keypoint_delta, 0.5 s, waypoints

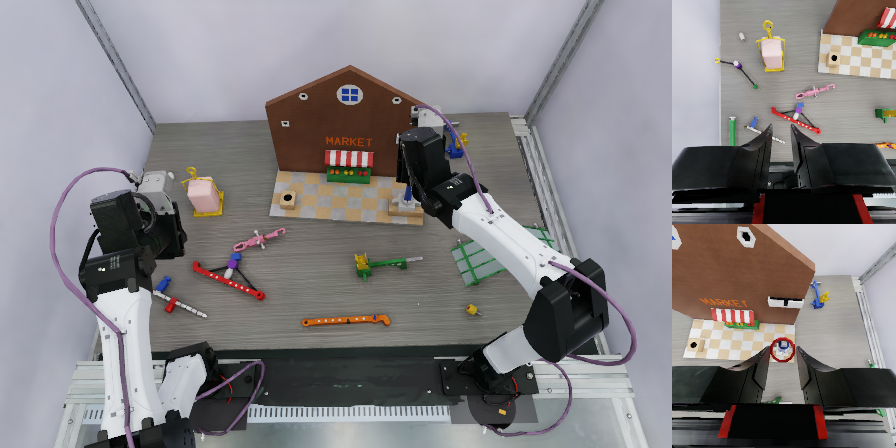R 161 731 577, 6 46 89, 100 -4 -4, 40. L -336 730 399, 0 65 76, 100 -1 1, 25. Camera 966, -2 87 50, 100 2 0

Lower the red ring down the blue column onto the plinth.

R500511511542492503462497505 L500500500505500500496500500
